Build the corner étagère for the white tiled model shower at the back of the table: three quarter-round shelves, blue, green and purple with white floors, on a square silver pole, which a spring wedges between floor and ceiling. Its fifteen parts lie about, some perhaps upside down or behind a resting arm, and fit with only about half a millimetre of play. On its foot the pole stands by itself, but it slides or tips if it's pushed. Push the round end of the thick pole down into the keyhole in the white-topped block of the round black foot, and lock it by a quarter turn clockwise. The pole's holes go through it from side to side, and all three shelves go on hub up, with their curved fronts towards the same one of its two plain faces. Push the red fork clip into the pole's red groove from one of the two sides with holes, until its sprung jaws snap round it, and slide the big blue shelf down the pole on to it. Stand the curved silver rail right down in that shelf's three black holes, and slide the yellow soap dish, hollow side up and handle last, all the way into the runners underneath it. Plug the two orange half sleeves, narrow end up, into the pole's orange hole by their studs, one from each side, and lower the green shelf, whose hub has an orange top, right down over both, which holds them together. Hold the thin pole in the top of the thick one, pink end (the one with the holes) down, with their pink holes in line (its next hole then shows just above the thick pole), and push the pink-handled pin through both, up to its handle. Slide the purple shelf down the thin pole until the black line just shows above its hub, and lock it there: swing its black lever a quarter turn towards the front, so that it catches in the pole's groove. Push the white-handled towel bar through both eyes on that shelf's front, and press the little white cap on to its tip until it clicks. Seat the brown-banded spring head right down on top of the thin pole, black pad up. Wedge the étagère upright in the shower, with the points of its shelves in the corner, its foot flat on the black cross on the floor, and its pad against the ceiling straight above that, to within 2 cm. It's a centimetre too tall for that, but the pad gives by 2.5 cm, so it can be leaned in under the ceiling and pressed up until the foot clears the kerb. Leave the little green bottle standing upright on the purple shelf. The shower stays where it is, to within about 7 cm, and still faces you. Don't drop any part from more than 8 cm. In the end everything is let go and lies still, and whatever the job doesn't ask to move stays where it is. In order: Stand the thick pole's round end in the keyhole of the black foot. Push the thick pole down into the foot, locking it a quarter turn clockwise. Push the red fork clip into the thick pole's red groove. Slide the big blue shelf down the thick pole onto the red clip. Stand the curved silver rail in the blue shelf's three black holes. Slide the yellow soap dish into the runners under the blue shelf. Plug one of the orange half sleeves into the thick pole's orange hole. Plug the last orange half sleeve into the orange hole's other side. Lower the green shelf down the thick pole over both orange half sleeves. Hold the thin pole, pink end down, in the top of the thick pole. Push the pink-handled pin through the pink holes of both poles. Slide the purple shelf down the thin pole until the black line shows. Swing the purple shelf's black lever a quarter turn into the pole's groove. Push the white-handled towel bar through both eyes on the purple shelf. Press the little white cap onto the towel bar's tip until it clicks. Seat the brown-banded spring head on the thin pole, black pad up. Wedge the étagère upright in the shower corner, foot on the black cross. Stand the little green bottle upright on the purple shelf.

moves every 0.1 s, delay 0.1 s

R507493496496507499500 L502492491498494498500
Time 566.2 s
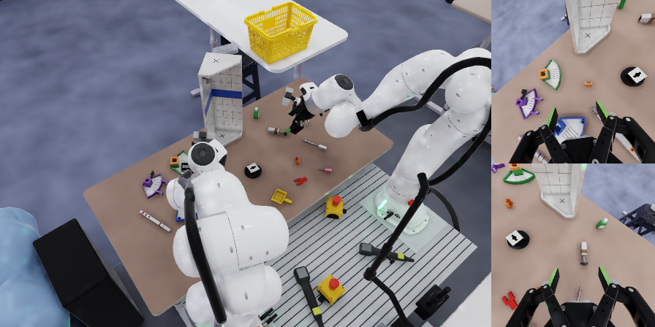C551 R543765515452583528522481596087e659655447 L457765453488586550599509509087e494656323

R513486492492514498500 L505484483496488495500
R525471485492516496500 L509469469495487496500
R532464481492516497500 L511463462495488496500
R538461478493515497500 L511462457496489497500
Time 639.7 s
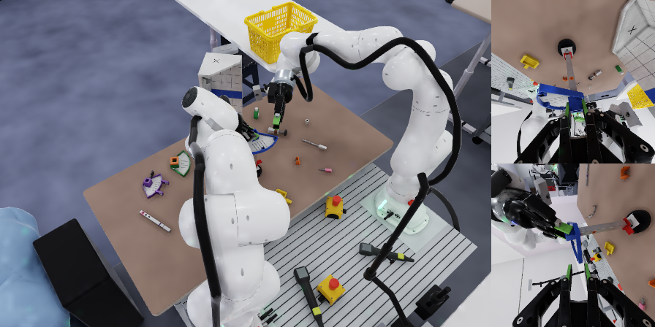C551 R527735482478528407511596526031e628667483 L507736473555577532452498588029e494656338

hold
hold
L500510500
L500520500
L500527500
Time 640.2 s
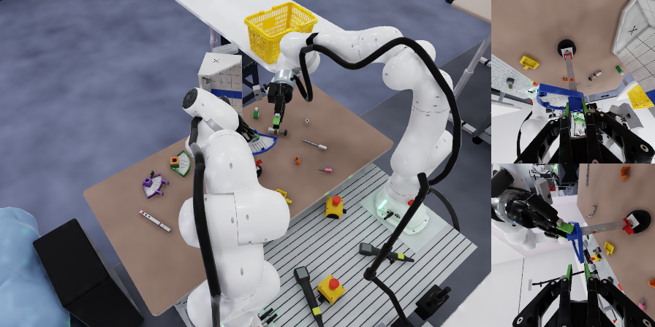C551 R527735482478528407511596526031e628667483 L507740473555577532452498588029e493656339

L500524500
L500522500
L500524500
L500525500
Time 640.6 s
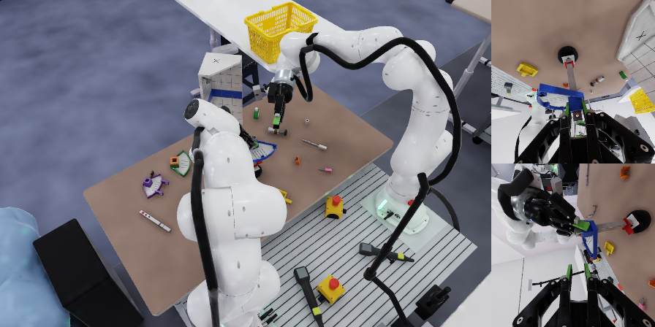C551 R527735482478528407511596526031e628667483 L507750473555577532452498588029e492657343

L500524500
L500523500
L500524500
L500524500
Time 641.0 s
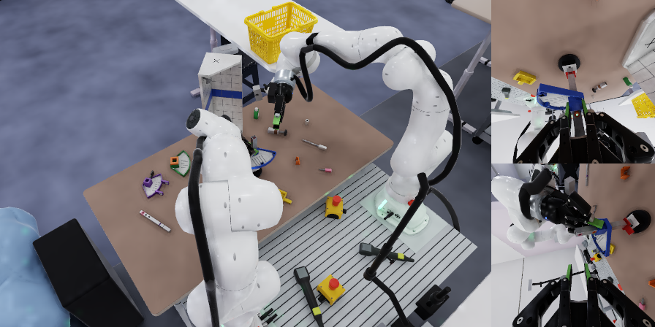C551 R527735482478528407511596526031e628667483 L507760473555577532452498588029e490658347

L500522500
L500514500
L500511500
L500510500
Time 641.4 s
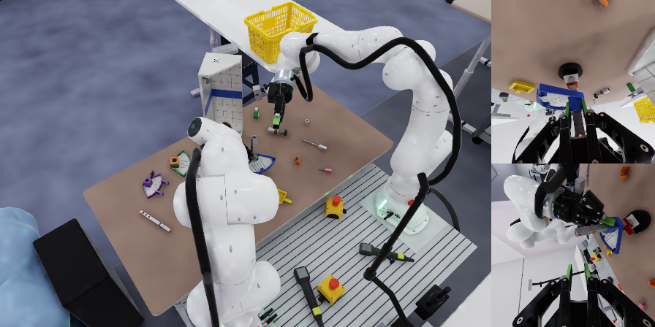C551 R527735482478528407511596526031e628667483 L507767473555577532452498588029e489659351

L500513500
L500511500
L500505500
L500504500
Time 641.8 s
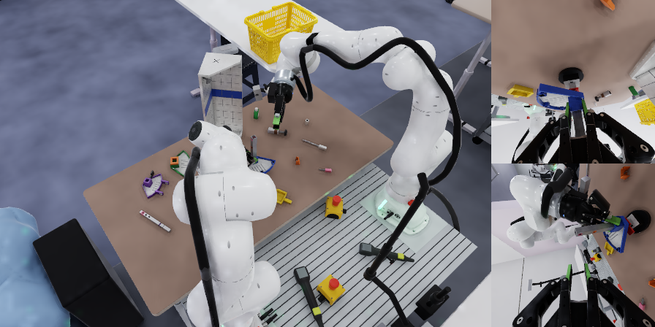C551 R527735482478528407511596526031e628667483 L507771473555577532452498588029e488660353

L500506500
L500508500
L500507500
L500505500
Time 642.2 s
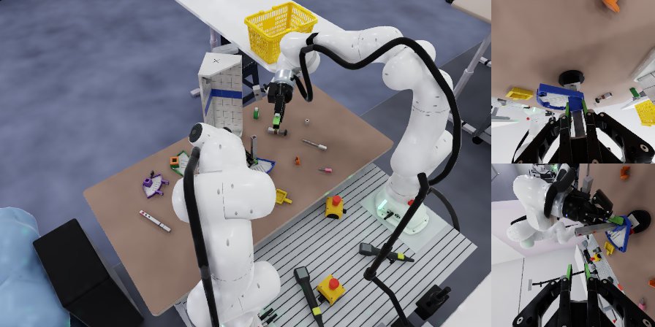C551 R527735482478528407511596526031e628667483 L507773473555577532452498588029e488660354

L500503500
L500503499
L500503499
L500503499
L500503499
L500503499
L500503499
L500503499
L500503499
L500503499
L500503499
L500503499
L500503499
L500502500500500500515
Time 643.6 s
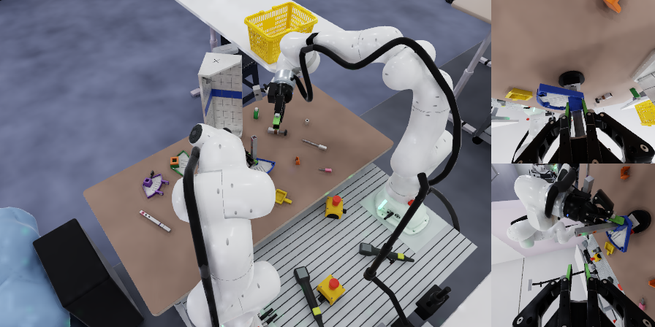C551 R527735482478528407511596526031e628667483 L507774473555577532452498588029e487660354

L500501500500500500515
L500501500500500500515
L500500500500500500508
hold
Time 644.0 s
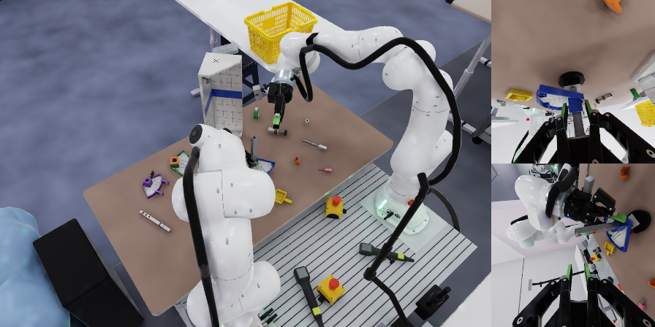C551 R527735482478528407511596526031e629666482 L507774473555577532452498588044e488660354

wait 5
R499501496501503507494 L495492497
R497501493503505515494 L489485493
R496502484504507517500 L486481490
R494502477504507516500 L486483489
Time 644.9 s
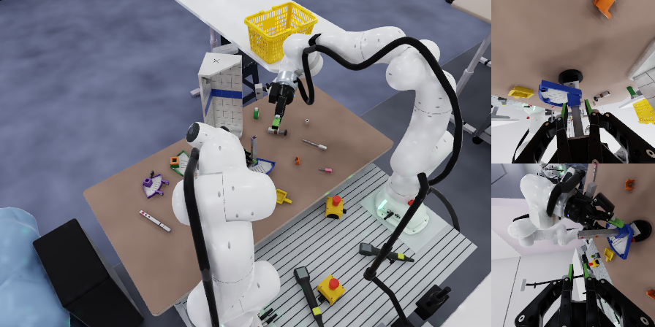C551 R526735479469527409496595529025e631664478 L504768471555576533452497587044e488659351

R490503471504508516500 L486484489501506506482
R490505469505508517500 L484482486503512511482
R489504467506507516500 L483481481503513513486
R489504466506507515500 L483484478503513512500
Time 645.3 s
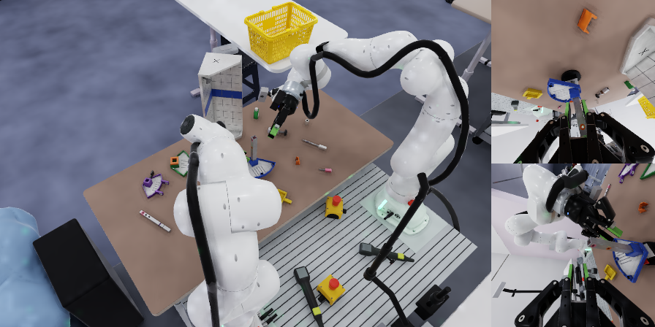C551 R522736467454523415476590537025e637659468 L498761466549582529465488593025e491657344

R493502480503505509500 L489494485501508507500
R494503480503506509500 L490495484501508507500
R490502476506507514500 L486495479502512510500
R494505477505505509500 L489493482501508507500
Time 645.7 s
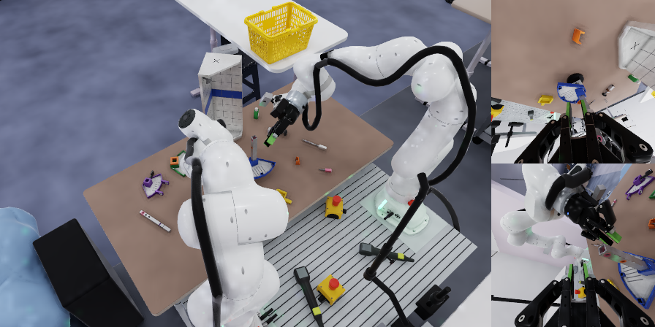C551 R517736457443519420464581545025e640657460 L493758459542587525482481596026e494656337

R495504477505505508500 L489495479500508507500
R490499481506507513500 L486500476501513510500
R491506472508509514500 L481499468501515512500
R493505472510509513500 L482499465501515511500
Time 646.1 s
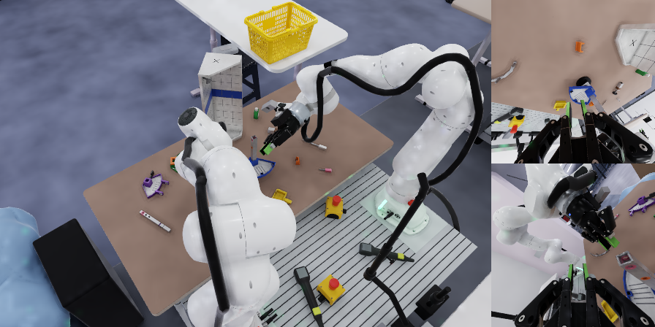C551 R514738446434516427455570556025e644656453 L487756449534592520502478597026e498656329

R495500486510509514500 L483507467500515511500
R497502492509509514500 L484509469500515510500
R500503496505506507500 L484512469499515510500
R501501498 L484514469499516510500
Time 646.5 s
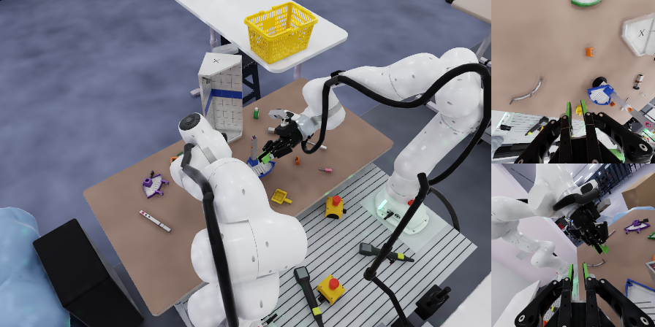C551 R512738441424512436452555568025e648655447 L481759436523596514528480594026e502656321

R500498501 L485518471498516510500
R500501501 L486520474499515510500
R501502501 L487523477498516510500
R501502501 L490523480498515509500
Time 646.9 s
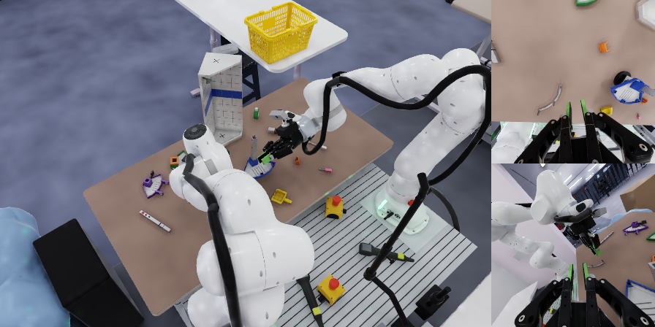C551 R512738441424512437452555569025e648655446 L475769424511599506555489583026e505657316

L494514489498509505500
L496513493499508504500
L496514494498510505500
L496518494498509505500
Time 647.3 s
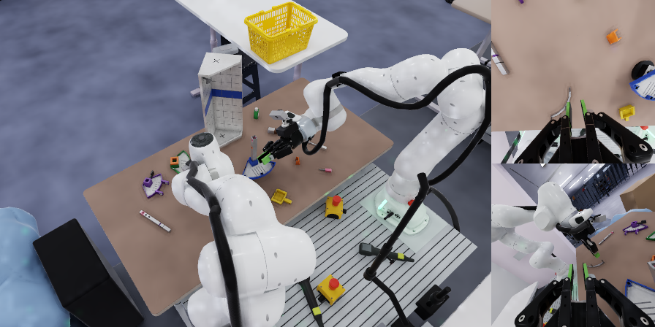C551 R512738442424513437452555569025e648655446 L473774421505600503565494576026e505657316

L497512497498506503500
L497509499499504502500
L498508499499503502500
L499509500499502502500
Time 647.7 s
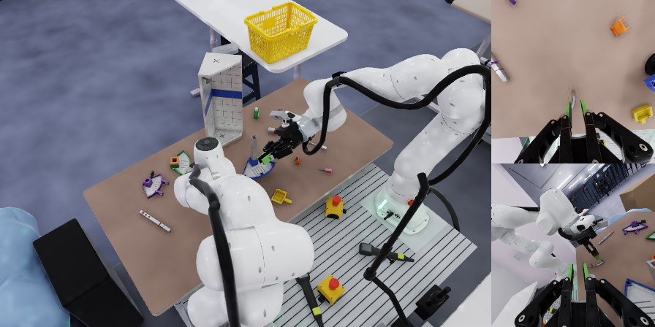C551 R512738442424513437452555569025e648655446 L472778420502600501570498571026e504657319

L499508500499502502500
L498508500500502501500
L498508499500502501500
L498507499
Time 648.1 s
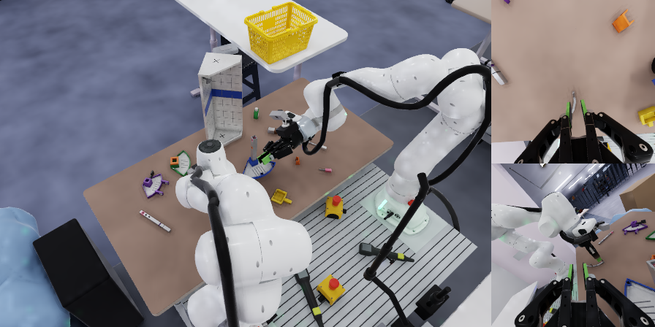C551 R512738442424513437452554569025e648655446 L472781419500600501572499569026e503656320

L499503500
hold
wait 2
L499506500
L500512500499501500500
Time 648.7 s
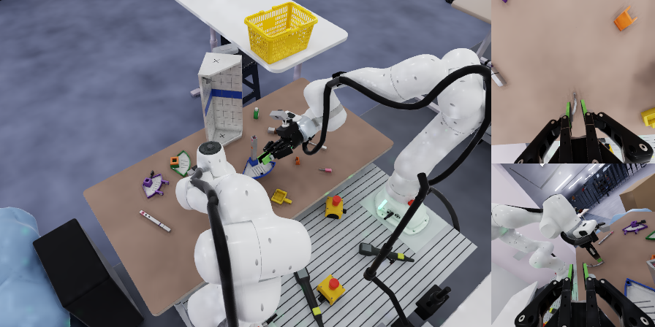C551 R512738442424513437452554569025e648655446 L472782419500600501573500569026e503656322

L500515500
L499512501
L499508500
L500505499
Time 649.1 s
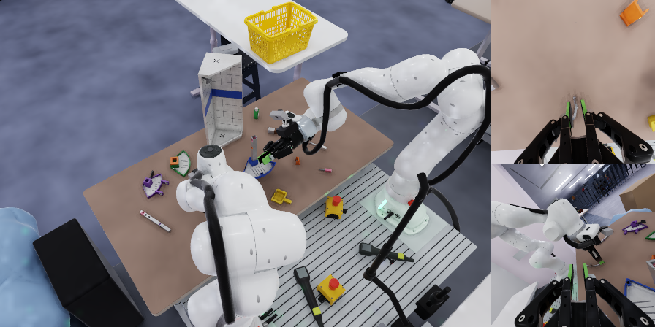C551 R512738442424513437452554569025e648655446 L472787419500600500573500568026e501656325

L500505500
L499506500
L499509500
L499508500
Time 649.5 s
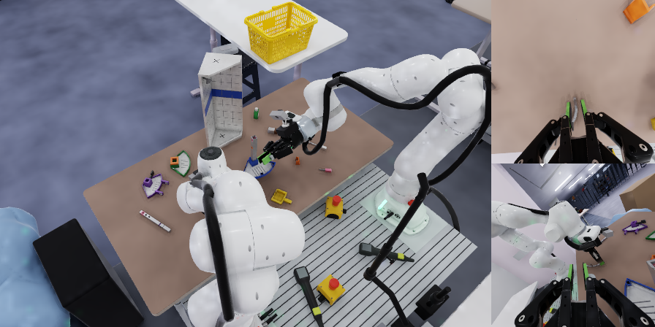C551 R512738442424513437452554569025e648655446 L472789419500600500573500568026e500656327

L500504500500500501474
L500501500500500501474
L500500500500500500477
L499500500500500500488
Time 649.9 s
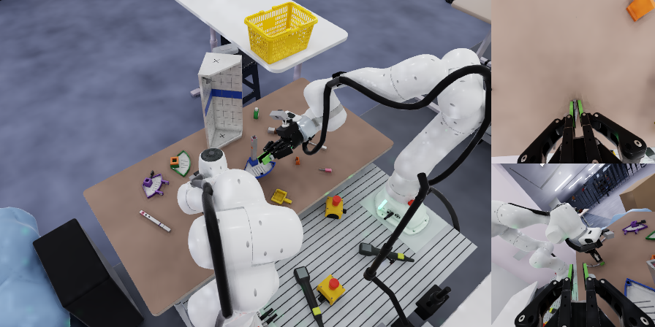C551 R512738442424513437452554569025e648655446 L472790420500600500573500568006e500656328

L499500500500501500494
L500500500500501500495
L500500500500500500495
hold
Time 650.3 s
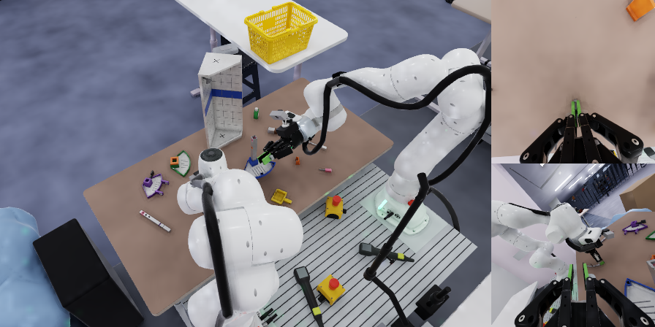C551 R512738442424513437452554569025e648655446 L472790420500600500573500568005e500656326

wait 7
L500488500
L500475500
L500479499
L501493498
L501505499
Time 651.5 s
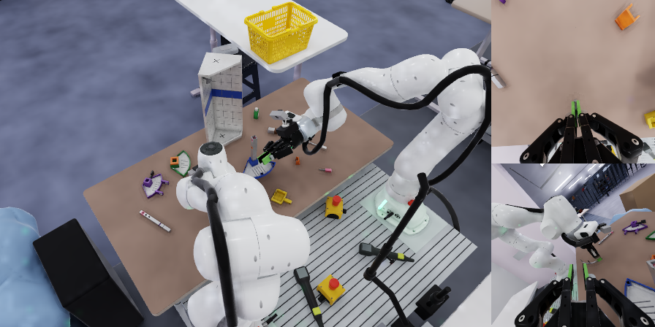C551 R512738442424513437452554569025e648655446 L472784419499600500573501568005e503656322

hold
hold
L501499499e500500498
L502500496500500497495e500500497
L504501491499499494495e500500496
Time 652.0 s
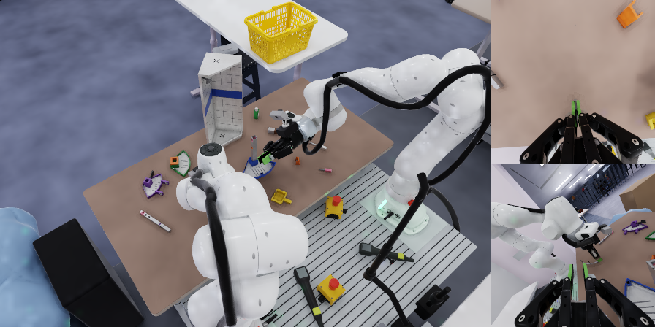C551 R512738442424513437452554569025e648655446 L472784419501600500573500568005e502656323

L506502488499499491495e500500495
L510500487499500488495e500500494
L514499487500500485495e499500493
L518497487502499483495e499501491
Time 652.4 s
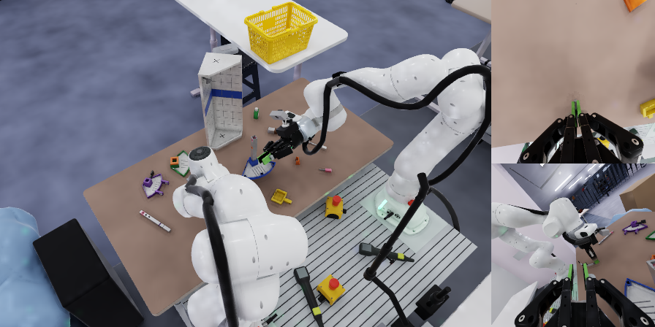C551 R512738442424513437452554569025e648655446 L476785414518598498572488569005e502656321

L523495489504500481495e499501490
L528490492506500478495e499501489
L530485498509500476495e498501490
L530479504513500476495e497501489
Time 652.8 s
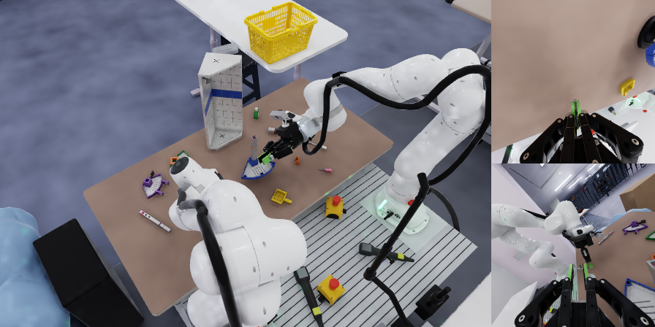C551 R512738442424513437452554569025e648655446 L487781411548588506563461567005e501657317

L531473509517500476495e498502487
L530465514521499476495e498502486
L525458518524498476495e498502487
L519452521527497478495e497502487
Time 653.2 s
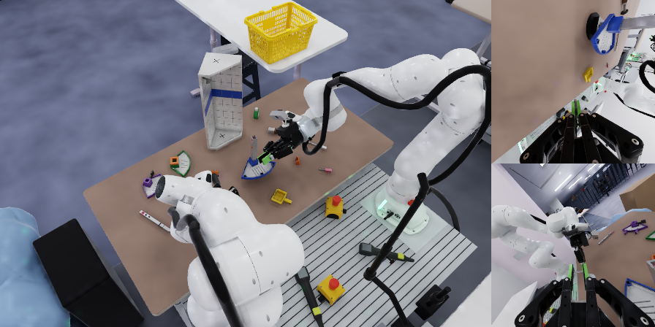C551 R512738442424513437452554569025e648655446 L501763418577555533538419545005e500657312

L512446524529495480495e497502488
L505442524530493483495e498503487
L497440522531491485495e498503487
L490439519531490487495e497503488
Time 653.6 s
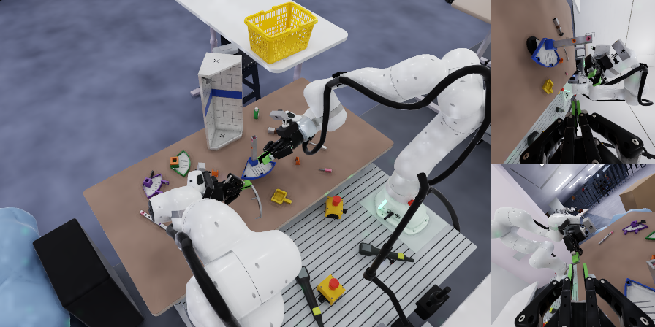C551 R512738442424513437452554569025e648655446 L502740428581519555515402511005e499658307

L484442515530489489495e496502490
L479444512528488491495e497502491
L477449508525487493495e498503491
L476456503522487494495e499503491
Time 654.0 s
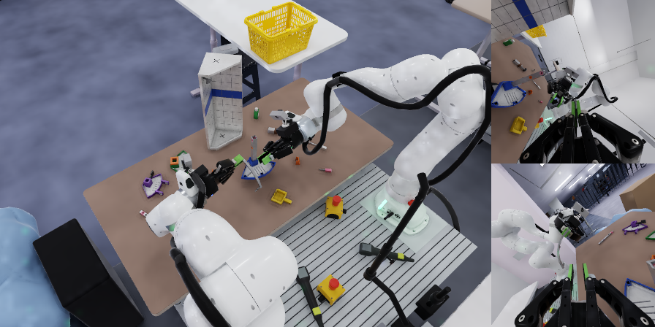C551 R512738442424513437452554569025e648655446 L493716433570481569504405470005e498659303

L478463500519489495495e498502492
L481472499515491497495e497501495
L485480499510493498495e498501496
L491489499505496499495e500501497
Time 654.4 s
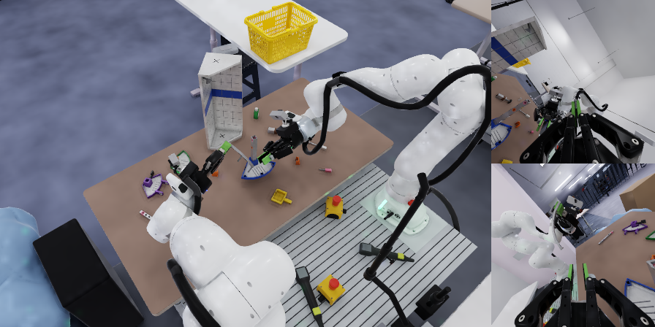C551 R512738442424513437452554569025e648655446 L484702433559461571505414449005e497660301

L498496499e501501498
hold
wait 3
R507496489500500500495 L500512500
R514492478500500500495 L500524500
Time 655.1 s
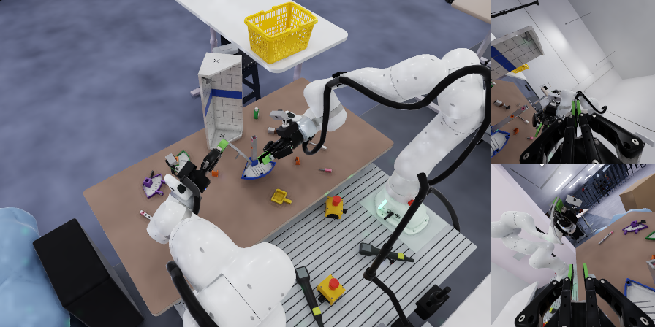C551 R513738441424513437452555569024e651656443 L484702433558460572506415448005e496659302

R519489469 L499528500
R518489470 L499522500
R516491471 L499517500
R509495483 L500510500
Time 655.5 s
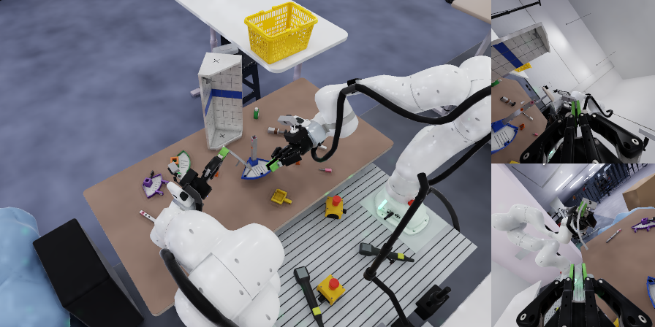C551 R520733428424513437452554569020e658656436 L484712433557460572506415448005e492657310

R489504499 L499515500
R470511510 L499521500
R472511508 L499520500
R478509509 L500515500
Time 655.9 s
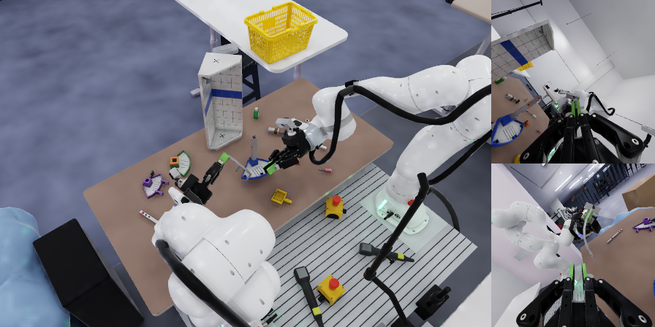C551 R513736429423512437452555568020e655656438 L484720433557460572505415448005e488656317

R484506511 L499511500
R481508513 L499515499
R482509512 L500513500
R488506508 L500508500
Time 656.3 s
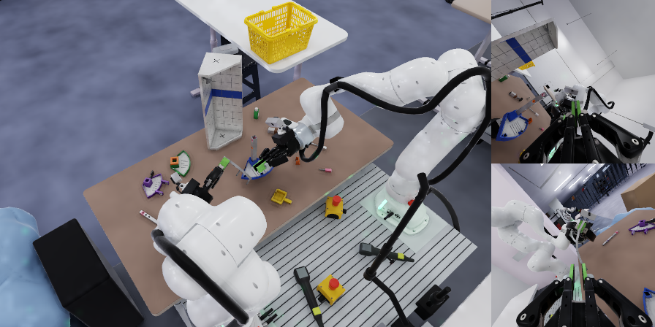C551 R506739434423512437452555569020e646656446 L484725433557460572506415448005e485656324

R492502501 L499508500
R493502497 L499510500
R493502496 L499510500
R492502497 L499508500
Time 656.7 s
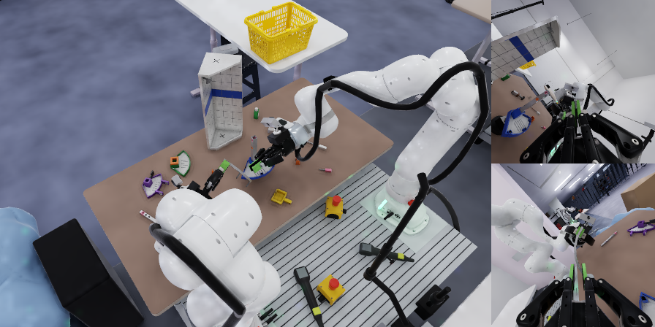C551 R504739433424513437452555569020e643656449 L484728433557460572506415448005e482656329

R493501498 L499507499
R494502497 L500508499
R494502497 L500508500
R495501498 L499505500
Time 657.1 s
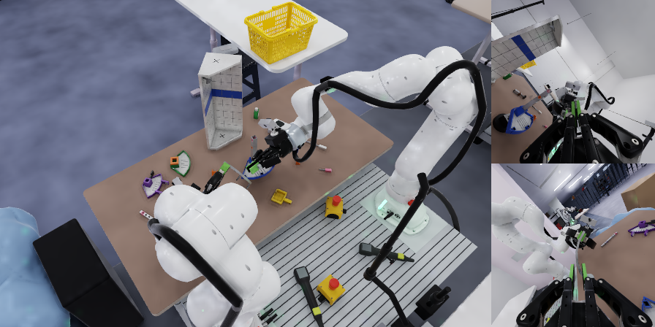C551 R502740432424513437452555569020e641656450 L484731433557460572506415448005e481656332

R497500500 L499502500
hold
hold
hold
hold
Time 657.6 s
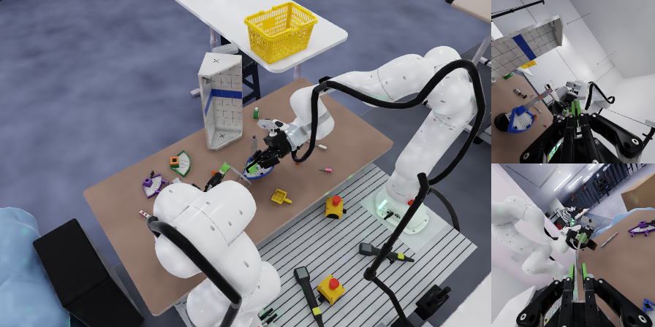C551 R501740432424513437452555569020e640656451 L484731433558460572506415448005e480656333

hold
hold
R495501496
R490501492
R488502491
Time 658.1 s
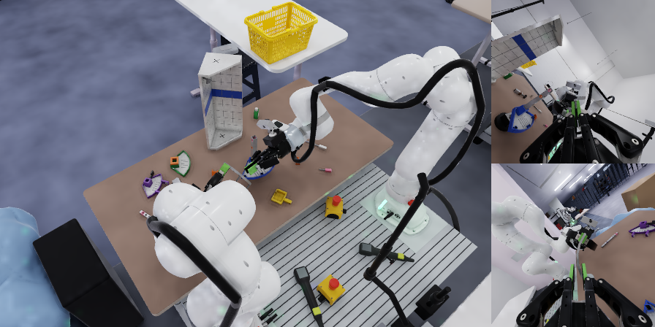C551 R499740431424513437452555569020e639657451 L484731433558460571506415448005e480656334

R491501493
R494501495
R496500497
R496501497
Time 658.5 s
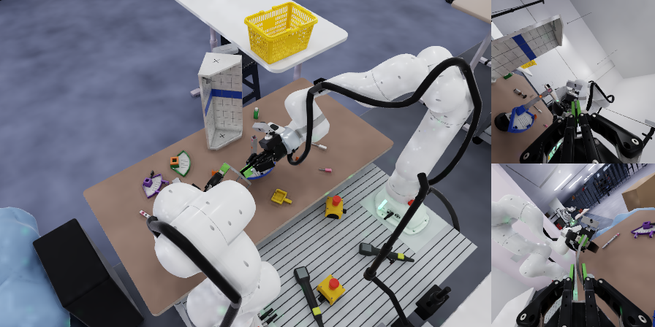C551 R496740429424513437452555569020e636657453 L484731433558460571506415448005e480656334

R495501496
R494501495
R494501495500500501500
R496500498500500501480
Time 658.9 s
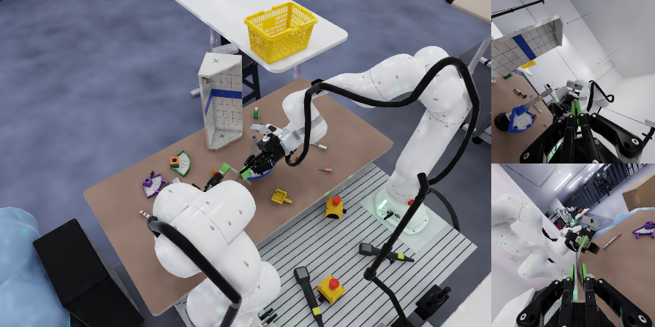C551 R494741427424512437452554569020e635658454 L484731433558460571506415448005e480656334

R499501499500500500480
R500499499500500500482
R500500500500501500492
R500500500500501500493
